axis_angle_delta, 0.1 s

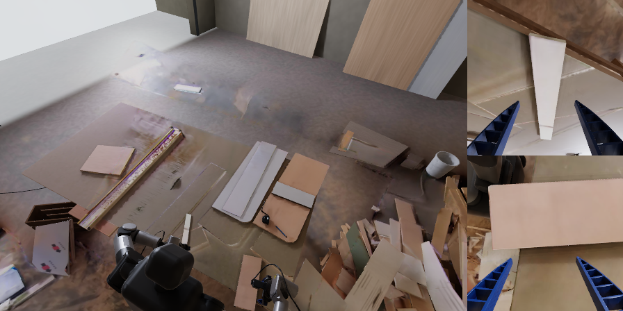R 280 -378 70, -5 36 -93, 98 19 2, 91. L 288 202 44, 30 13 -94, -47 88 -3, 78. Camera -96 -379 1641, 61 30 -74, 44 -90 0

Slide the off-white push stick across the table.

right position: -0.5 -0.5 -0.3; rotation: -0.58 0.35 0.73 2.9; gripper: 9.1
left position: -0.2 -0.3 -0.7; rotation: 0.61 0.04 -0.79 3.4; gripper: 7.7
